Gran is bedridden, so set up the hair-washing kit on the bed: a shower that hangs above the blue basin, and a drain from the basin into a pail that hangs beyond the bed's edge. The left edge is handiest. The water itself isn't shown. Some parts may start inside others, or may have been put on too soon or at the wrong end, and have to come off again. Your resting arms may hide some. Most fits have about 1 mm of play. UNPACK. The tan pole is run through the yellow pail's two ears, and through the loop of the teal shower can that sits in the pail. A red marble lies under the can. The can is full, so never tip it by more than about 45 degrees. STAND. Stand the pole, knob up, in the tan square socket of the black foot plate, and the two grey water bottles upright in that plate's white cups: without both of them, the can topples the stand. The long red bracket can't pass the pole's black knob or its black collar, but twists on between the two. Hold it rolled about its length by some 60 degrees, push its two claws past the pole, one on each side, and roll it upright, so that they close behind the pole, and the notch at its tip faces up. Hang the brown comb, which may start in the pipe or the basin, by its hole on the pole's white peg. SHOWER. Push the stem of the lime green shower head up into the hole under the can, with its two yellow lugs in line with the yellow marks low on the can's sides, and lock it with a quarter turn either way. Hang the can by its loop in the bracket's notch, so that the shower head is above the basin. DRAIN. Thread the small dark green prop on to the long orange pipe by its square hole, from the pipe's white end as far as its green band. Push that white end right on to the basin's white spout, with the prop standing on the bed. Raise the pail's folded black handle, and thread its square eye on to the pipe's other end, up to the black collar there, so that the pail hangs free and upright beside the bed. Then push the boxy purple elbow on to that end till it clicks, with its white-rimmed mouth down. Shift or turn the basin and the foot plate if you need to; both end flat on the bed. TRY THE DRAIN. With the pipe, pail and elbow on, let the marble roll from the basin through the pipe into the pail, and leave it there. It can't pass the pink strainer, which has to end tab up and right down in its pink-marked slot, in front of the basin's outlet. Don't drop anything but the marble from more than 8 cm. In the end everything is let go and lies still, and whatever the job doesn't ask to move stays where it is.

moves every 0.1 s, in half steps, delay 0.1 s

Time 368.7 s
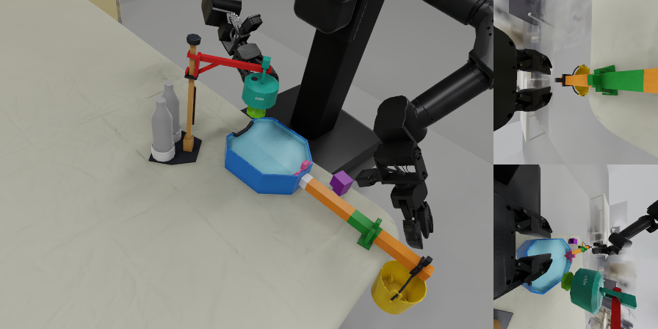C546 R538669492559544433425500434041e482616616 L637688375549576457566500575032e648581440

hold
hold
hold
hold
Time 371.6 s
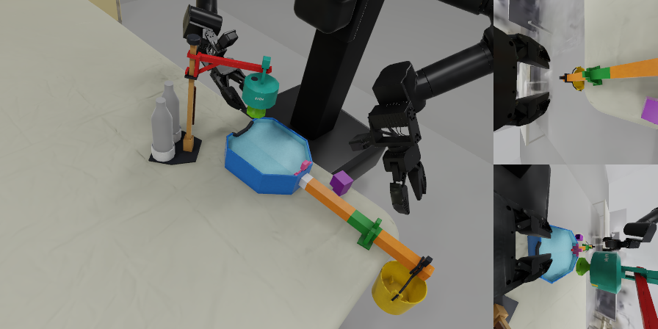C546 R523681487566542437431500428041e482621607 L627673391544578456570501572061e656574444

R464564491 L465498563506508503500
R469566493500498500500e524532460 L464502565504508501500
R472568495501496499500e528532455 L463508569506508503500
R478560491 L461514568506508503500
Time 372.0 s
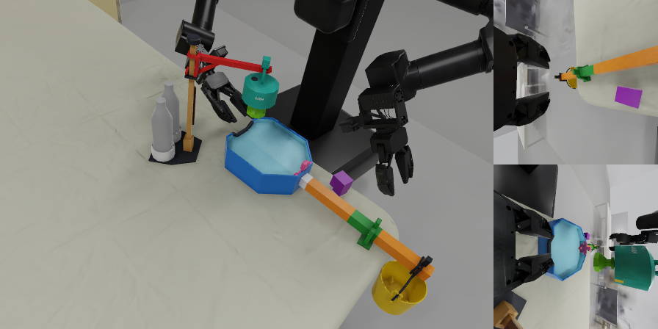C546 R518694485568542440434500425041e486626599 L620671403541580455573501568061e655575443

R484552491 L461518568506508503500
R490544490 L463522566506508503500
R501536490 L464528565504508501500
R511526488 L464534565504508501500
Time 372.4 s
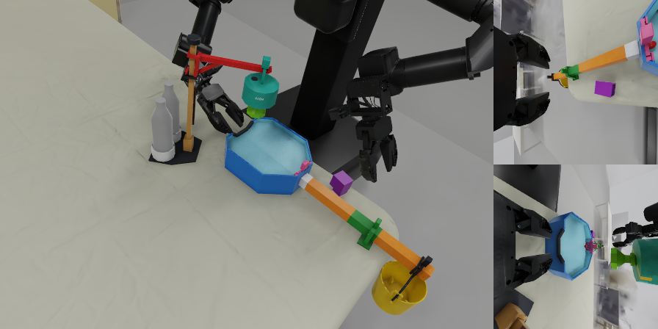C546 R516703483568542440433500425041e490631591 L612674415537581455576501565061e651581441

R517520485 L467536562507508501500
R508512491 L472542556506508500500
R500504497 L473548552504506501500e475560506
R496500499 L476548549504506501500e481558512
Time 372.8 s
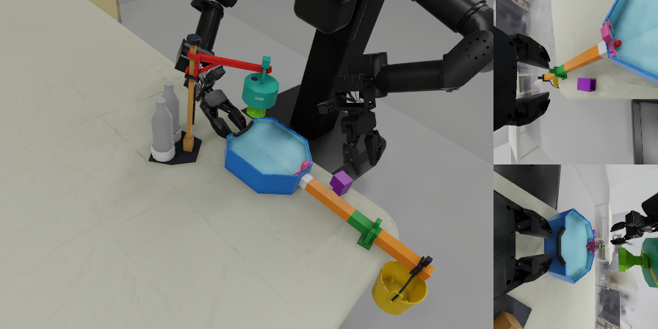C546 R518707481568542440433500425041e492632587 L605681425534583455579501561061e645590440

L488530533
L492528523
L491530519
L489530523503502500500
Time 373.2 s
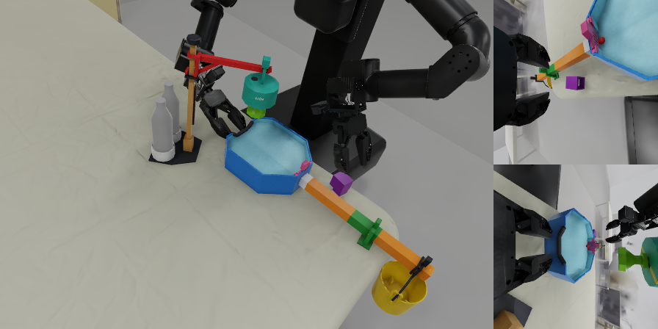C546 R518707480568542440433500425041e492632587 L602687431532584456580501560061e642598441

L492524520
L495520517e503522514
L498516514e508522515
L498516514501502499500
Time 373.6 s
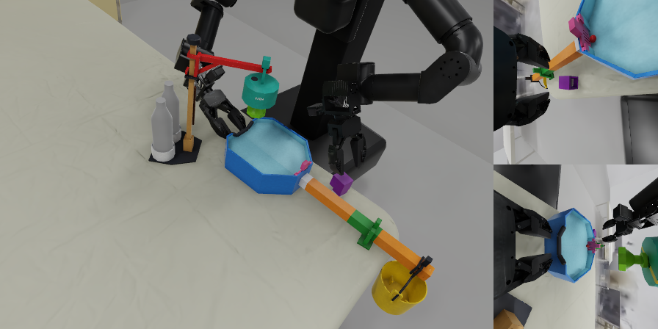C546 R518707480568542440433500425041e492632587 L601691434531584456581501559061e640603443

L496516513
L496514513
L496512513
L499508510
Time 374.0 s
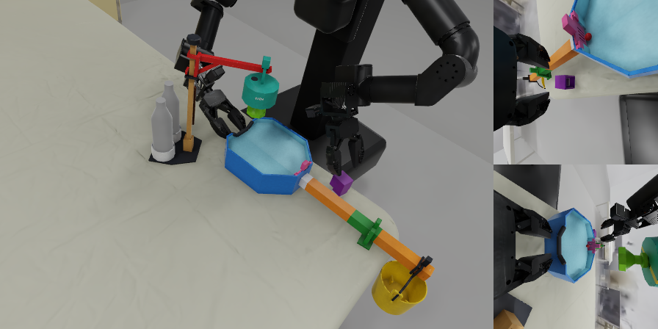C546 R518707480568542440433500425041e492632587 L600694435531584456581500558061e640605444

L500504508e507508510
L500504506e510506510
L502502504
L500502506
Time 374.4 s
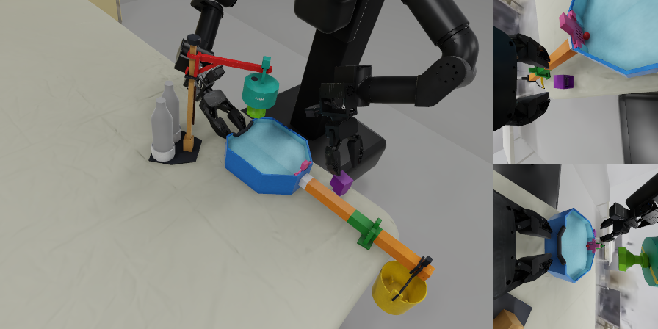C546 R518707480568542440433500425041e492632587 L600695435531584456581500558061e640606445

L500502506
L499500504
hold
hold
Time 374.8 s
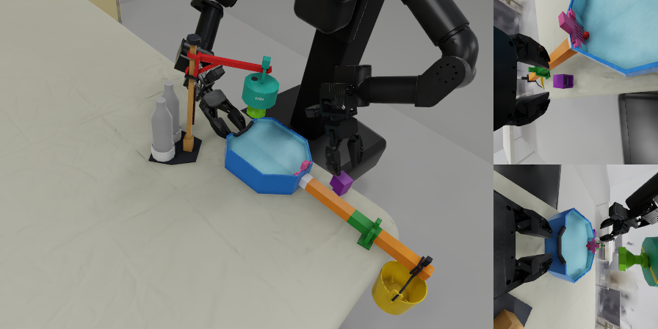C546 R518707480568542440433500425041e492632587 L600695436531584456581500558061e640607445

hold
hold
R504502498 L503522500
R507502496 L504540498
R508500494 L507536498500500500500
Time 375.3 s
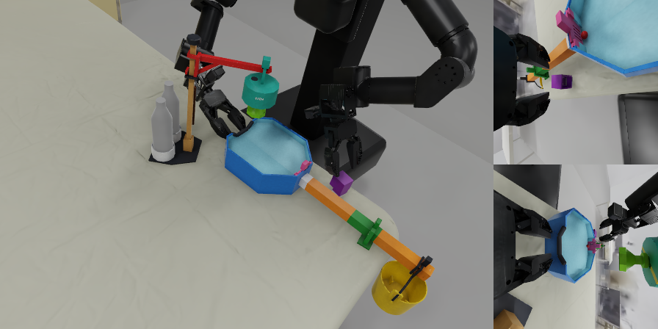C546 R518707480568543440433500425041e492632587 L600697436531584456582500558061e640608446

R508498494 L506528500
R508498494 L506526500
R511498494 L504524498e509514517
R510498495 L504518498e510512515
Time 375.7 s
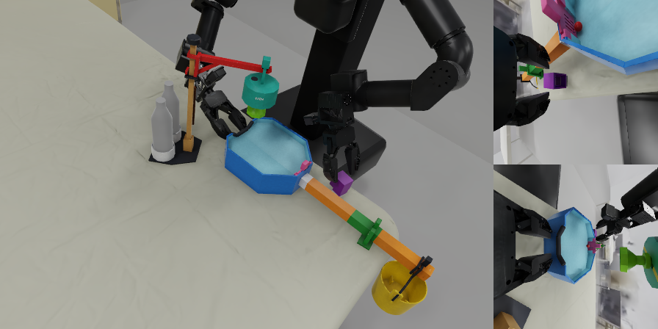C546 R519707480567543440433500425041e492632587 L600703436531584456582500558061e640610448

R507498496 L506516500
R506498497 L503516500
R504498498 L501514499
R504498498 L501514499
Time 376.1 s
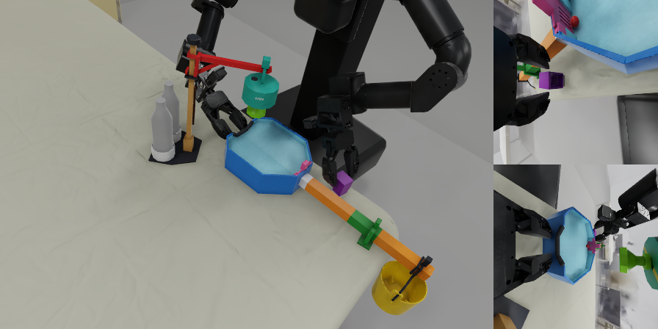C546 R519707479568543440433500425041e492632587 L600706436531584456582500558061e640612450

R504498498 L501514499
L501508499500502500460
L501504499500502500460e507504507
L503500500501500499460e507502507
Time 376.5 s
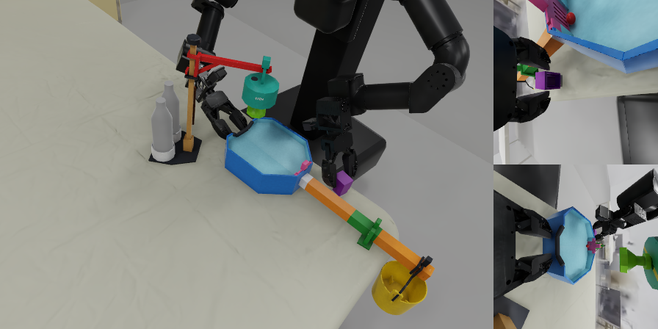C546 R519707479567543440433500425041e492632587 L600708436530585456582500557049e640613450

L503500500500498500460
L501500499500500500460
L501500499500500500460
hold
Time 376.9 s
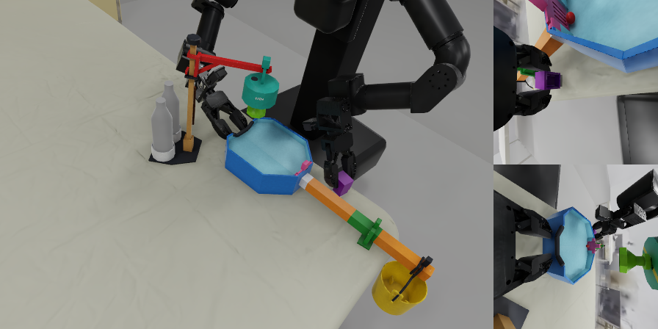C546 R519707479568543440433500425041e492632587 L601709436530585456582500557042e641613451

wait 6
L503478500
L504456501
L530462500
L557476501499498501490
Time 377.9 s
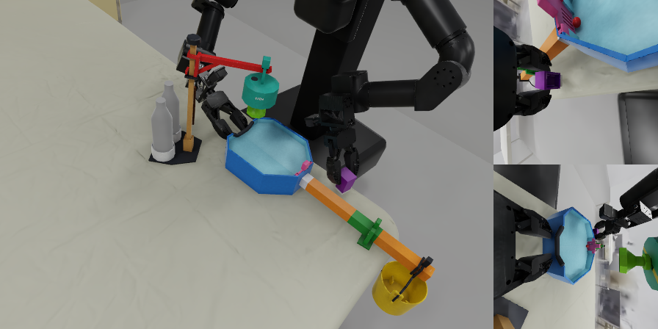C546 R520707479568542440433500425041e492633587 L602703436530585456582500557042e643610450

L553490505
L554498504501496499490
L562500498
L579500497501496499490e541456506
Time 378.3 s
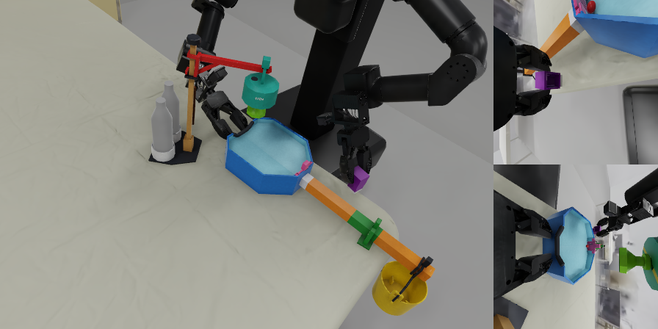C546 R520707479568542440433500425041e492633587 L613701435530585456581501559042e649604449

L550500500e530474509
L549500494501496499490
L557502483501496501490
L574500476501494499490
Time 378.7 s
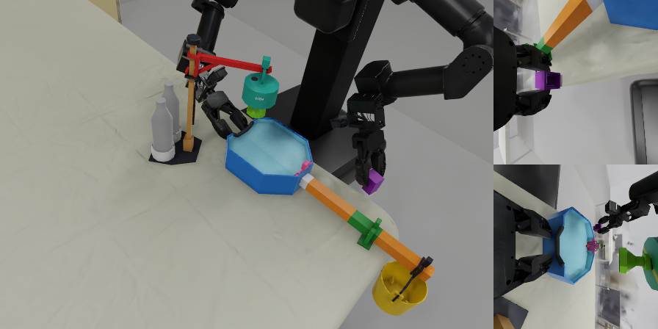C546 R520707479568542440433500425041e492633587 L624702434531585458580501560042e654596449

L548498487
L543498480500496500490
L551500471501494501490
L567496461500494500490
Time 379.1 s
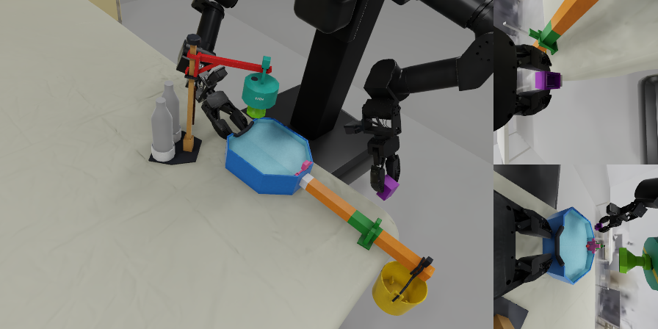C546 R520707479568542440433500425041e492633587 L635702429532585459578501563042e656587447

L539498476
L540498472501496499490
L547502462500494500490
L559494443497494500490
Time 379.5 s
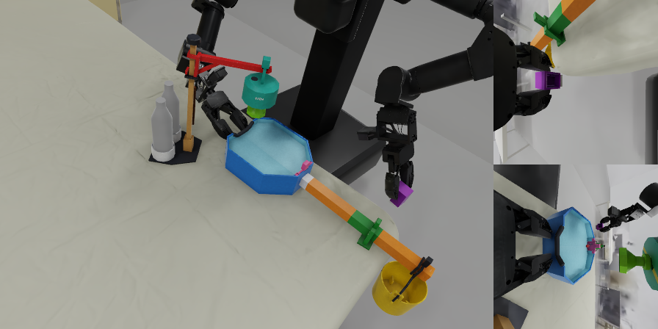C546 R520707479568542440433500425041e492633587 L645703424533586461576501565042e655578444

L537498463
L538496459499496499490
L544502456500494500490
L555496439499494499490
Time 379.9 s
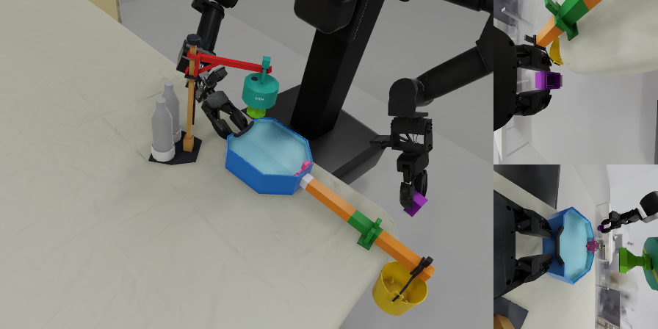C546 R520707479568542440433500425041e492633587 L653703416533587462574501568042e654571443

L535498459
L533498456499496499490
L538502451500496500490
L549496433497494500490
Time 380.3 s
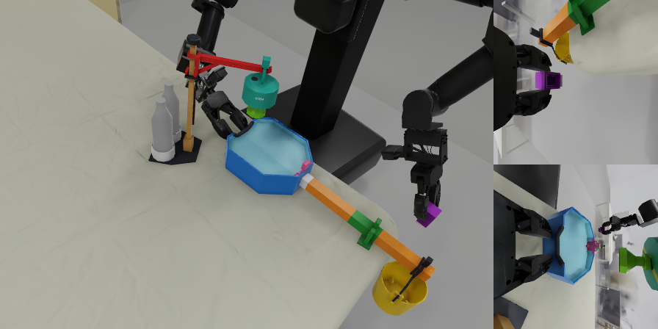C546 R520707479568542440433500425041e492633587 L661703407534587464572501570042e654568442

L531496455e491492495
L525498452500496500490e491498495
L528502444
L534498428499494499490
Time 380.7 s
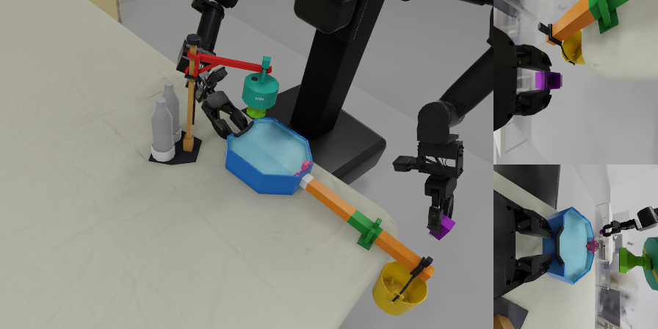C546 R520707479568542440433500425041e492633587 L667703396535587465570501572042e653567441

L520500455
L508502453
L505504439500496503490
L507500422499494501490
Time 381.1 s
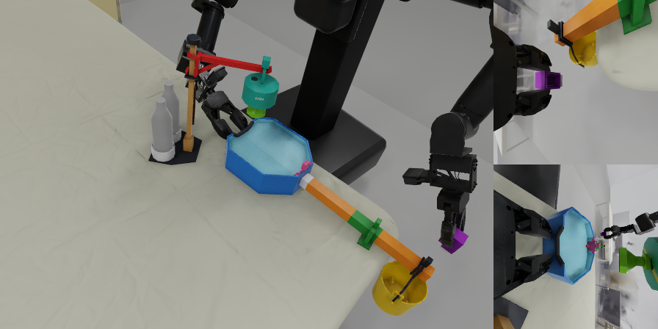C546 R520707479568542440433500425041e492633587 L672703386536587466568500574042e653569442

L504498449
L491504454
L485510442500498503490
L484506438
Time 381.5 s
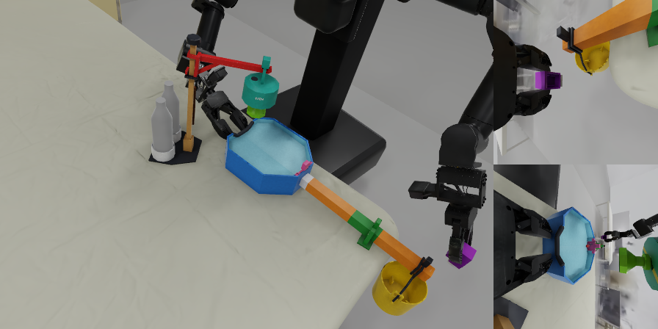C546 R520707479568542440433500425041e492633587 L672704375537587467566500575042e653576442

L477514443
L467524450500498500490
L465524459
L468518464
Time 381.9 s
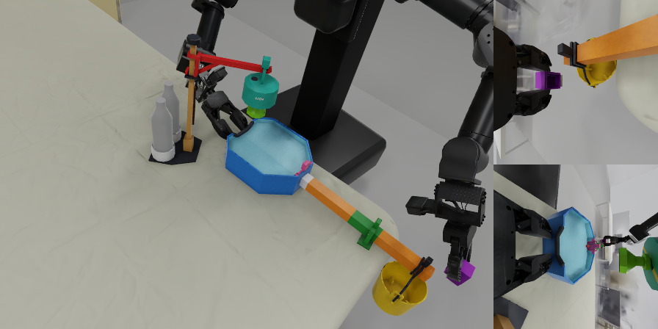C546 R520707479568542440433500425041e492633587 L668707364537587468566500575042e652588444

L474518470
L474518475
L477514481
L485508489
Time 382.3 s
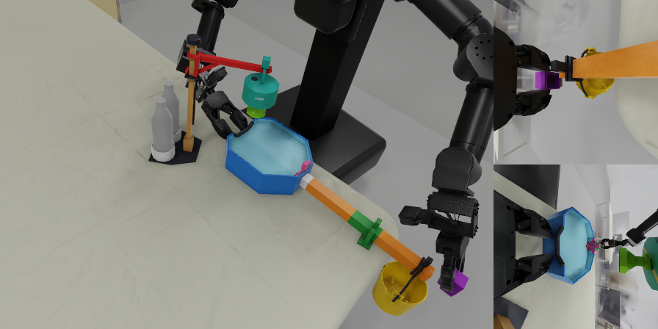C546 R520707479568542440433500425041e492633587 L663710359536587467565501576042e647597444

L487506493
L489506495
L484508496
L486508498
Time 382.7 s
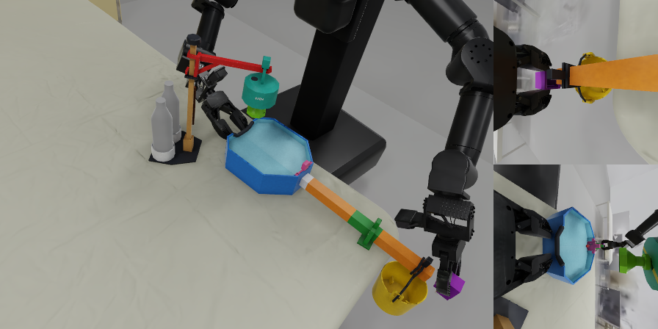C546 R520707479568542440433500425040e492633587 L660711357536587467565501576042e644600444

L486506498
L489506498
L493504499
hold
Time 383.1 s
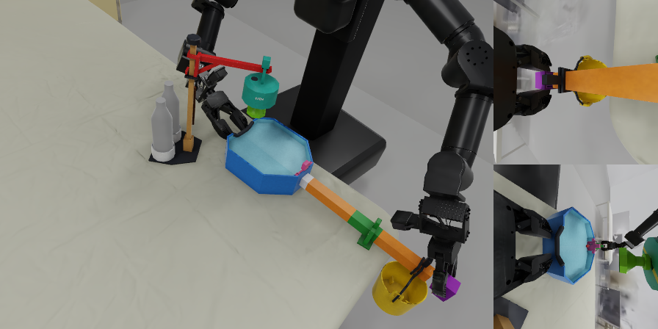C546 R520707479568542440433500425040e492633587 L658712357536587467565502576042e643601443

hold
hold
L495502506
L492502509
L489502512
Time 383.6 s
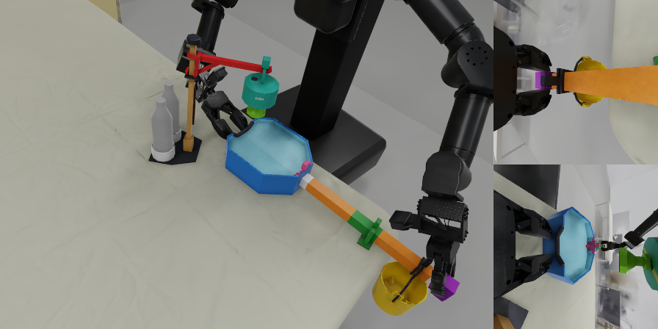C546 R520707479568542440433500425040e492633587 L657713357536587467565502576042e643601443

L493498510
L495498506
hold
hold
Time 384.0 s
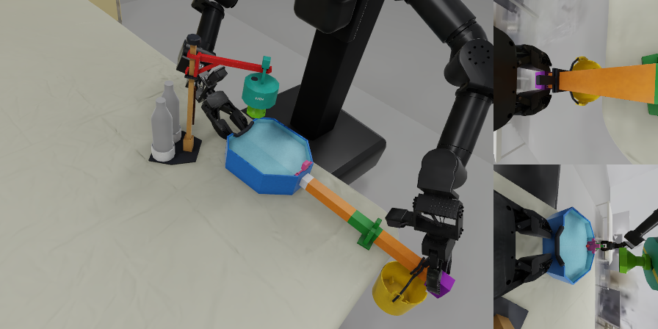C546 R520707479568542440433500425040e492633587 L655713359536587467565501576042e644600444

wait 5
L497498503
L495498506
L493498507
L493500507
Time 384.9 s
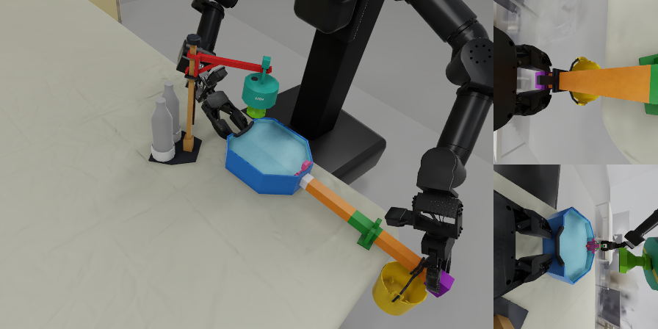C546 R520707479568542440433500425040e492633587 L655712359536587467565501576042e645600444

L500500500
L500500500
hold
hold
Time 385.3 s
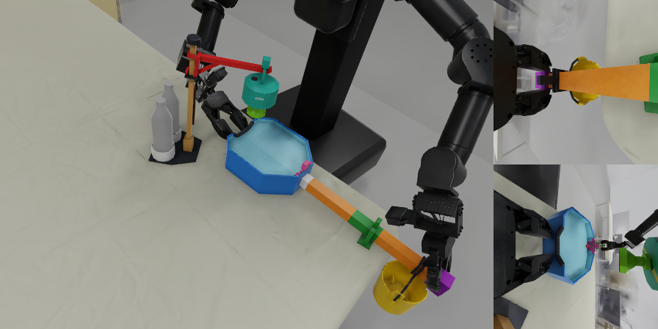C546 R520707479568542440433500425040e492633587 L655712360537587468565501576042e645599444

L497500497
L497498497
L496498499
L496496499
L499498501
L502502504
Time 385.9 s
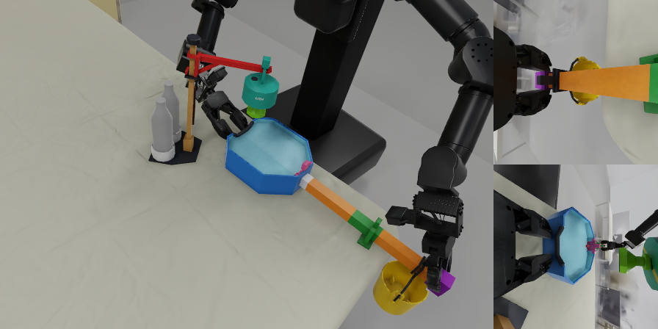C546 R520707479568542440433500425040e492633587 L655712360536587467565501576042e645599444

L500504506
L497506503
L496504502
L494504500
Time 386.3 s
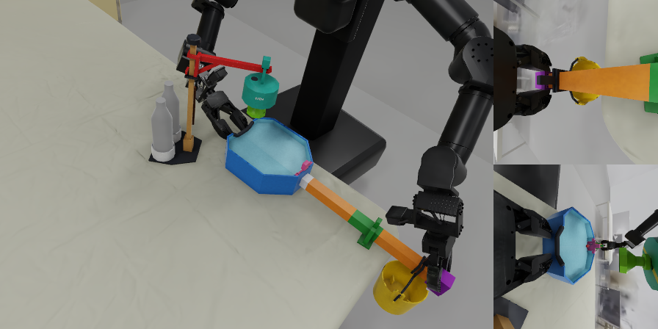C546 R520707479568542440433500425040e492633587 L655712360537587467565501576042e645599444

L494502500
L494500500
L497498503
L499498504
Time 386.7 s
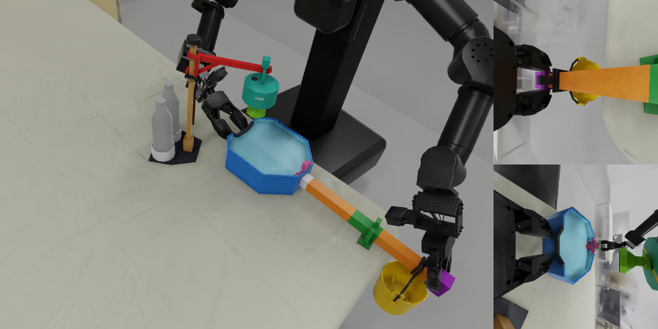C546 R520707479568542440433500425040e492633587 L655712359537587467565502576042e645599444

L500502508
L500504508
L497508506
L495510506
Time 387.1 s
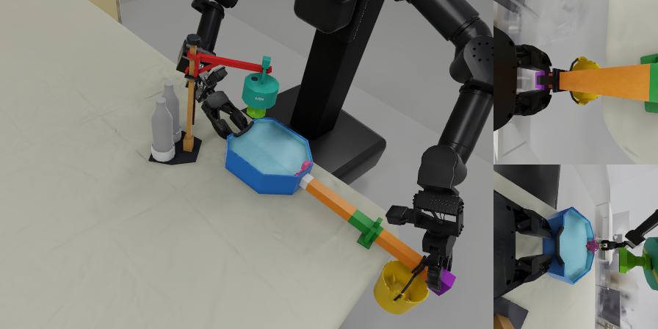C546 R520707479568542440433500425040e492633587 L655711360537587467565501576042e646598444

L492508503
L490506499
L492504503
L495502506
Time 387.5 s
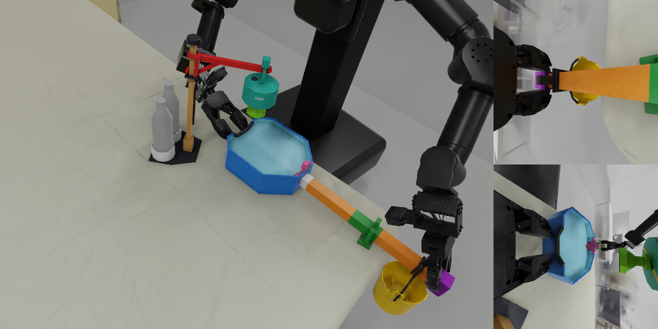C546 R520707479568542440433500425040e492633587 L655712359537587467565502576042e645599444

L496502507
L496504507
L495504506
L495504506
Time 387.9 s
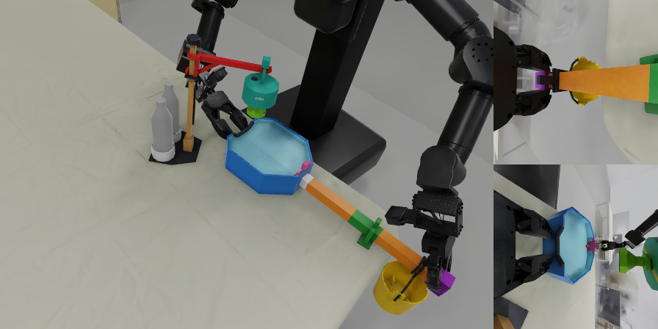C546 R520707479568542440433500425040e492633587 L655711360537587467565502576042e645599444

L495504506
L495504506
L495504506
L495506506
L500506500
L504506496
L505504494
L511500491
L512502493
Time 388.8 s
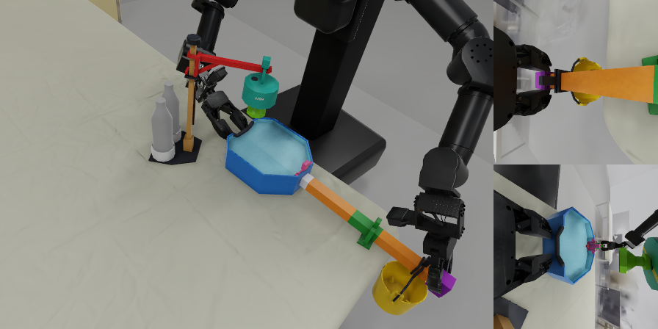C546 R520707479568542440433500425040e492633587 L656712359536587467565502576042e645599444

L512504493
L507504498
L504502501
L503502503
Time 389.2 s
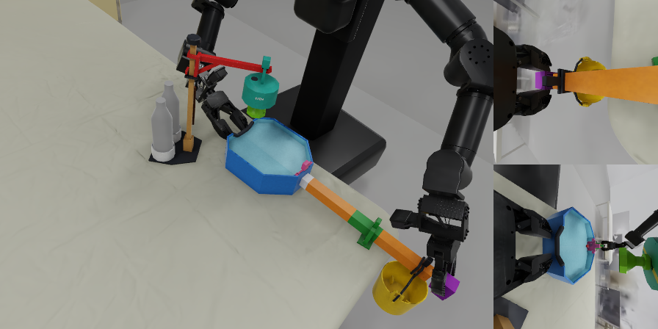C546 R520707479568542440433500425040e492633587 L657712357536587467565502576042e643600443

L503504503
L503504503
L503502503
hold
hold
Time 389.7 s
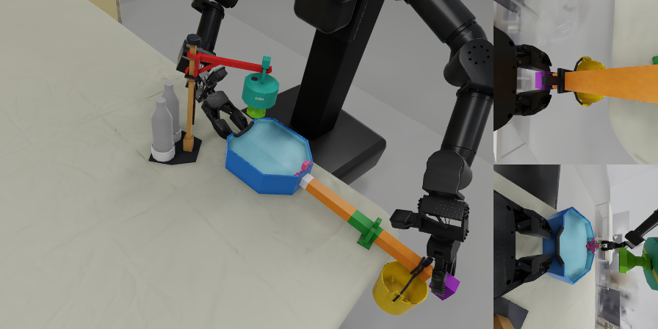C546 R520707479568542440433500425040e492633587 L657712357536587467565502576042e643600444

L496504504
L493506507
L492504512
L491502513
L495498509
